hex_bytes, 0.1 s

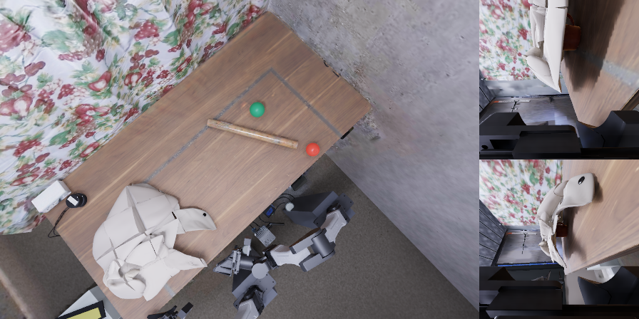R -90 1156 -246, -98 9 15, 9 100 1, 72. L -369 1149 -443, -82 14 56, 15 99 -3, 59. Camera 1230, 0 98 18, 100 0 0

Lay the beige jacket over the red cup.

8087FF8138008008000648008008008008008002F3
